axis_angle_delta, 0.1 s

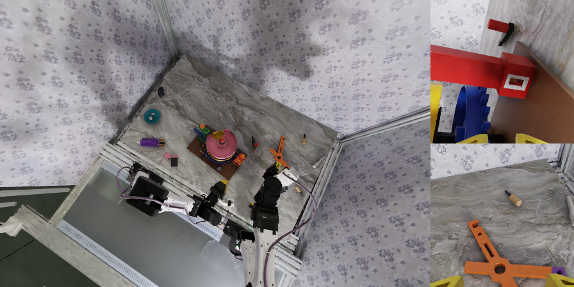R 355 -270 241, 87 -25 -43, -28 -96 -1, 42. L 190 -94 78, 96 -17 -22, -26 -27 -93, 13. Camera 168 -44 942, 20 11 -97, 50 -87 0

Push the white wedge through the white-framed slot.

right position: 2.2 -2.0 -3.5; rotation: 0.19 0.80 0.57 3.2; gripper: 4.1
left position: 0.0 0.0 0.0; rotation: -0.88 0.25 -0.40 0.1; gripper: 1.2
